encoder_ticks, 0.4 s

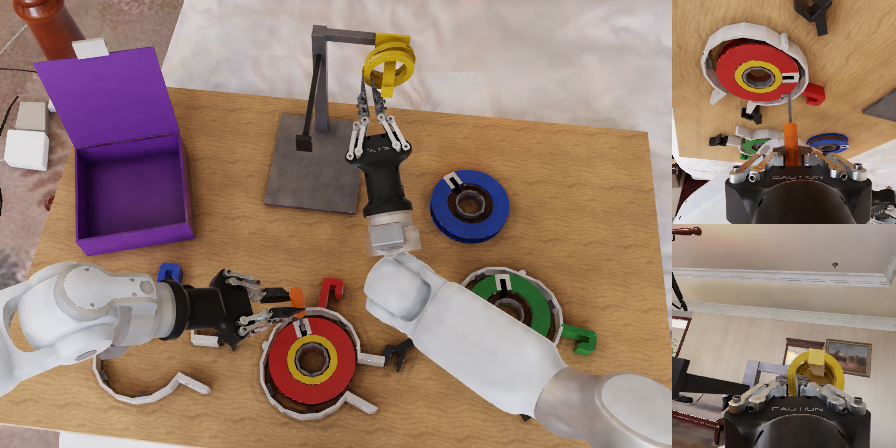R joints 2 71 -66 68 44 33 50, 741 24 325, 88 30 37, 25 -95 18, 11. L joints -25 -16 73 -122 110 -22 -14, 431 68 238, 37 -71 -60, 89 46 1, 17. Camera 151 -32 1072, 44 7 -90, 17 -99 0
2066,2852,1301,2819,2543,2424,2615,11,1758,1864,2880,664,3305,1794,1887,17

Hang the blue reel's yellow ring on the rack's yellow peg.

2051,2858,1318,2811,2533,2425,2609,24,1758,1864,2880,664,3305,1794,1887,0
